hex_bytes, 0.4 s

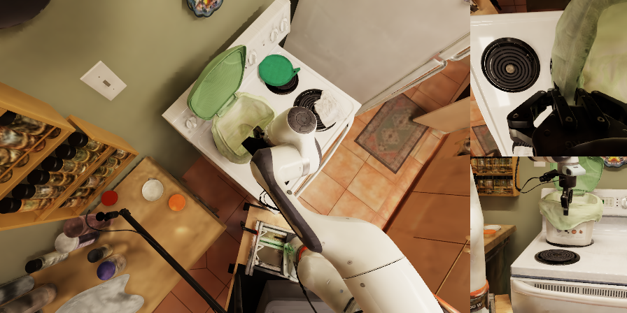R 108 724 186, -14 99 8, -67 -16 72, 26. Camera 897, 0 98 18, 100 0 0

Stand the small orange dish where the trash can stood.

8357E558C7F981781B7E1
